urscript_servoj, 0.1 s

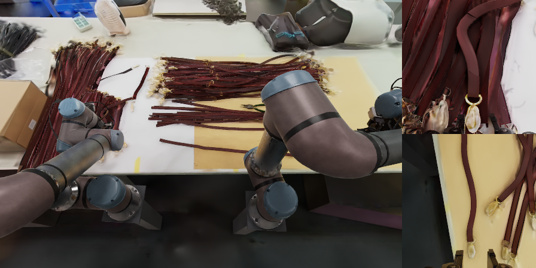R joints 18 -94 111 -106 -90 26, 263 -687 217, 0 0 -100, 99 -13 0, 30. L joints 90 -108 151 -146 -87 -195, 313 458 71, 22 6 -97, 27 -96 0, 30. Camera -176 -42 970, 49 3 -87, 5 -100 0
servoj([0.3169, -1.6490, 1.9330, -1.8446, -1.5663, 0.4578]) # right
rq_move(168) # right
servoj([1.5670, -1.8834, 2.6336, -2.5525, -1.5126, -3.4020]) # left
rq_move(169) # left

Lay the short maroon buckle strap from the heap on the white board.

rq_move(167) # right
servoj([1.5814, -1.7615, 2.6638, -2.7051, -1.5133, -3.3978]) # left
rq_move(168) # left
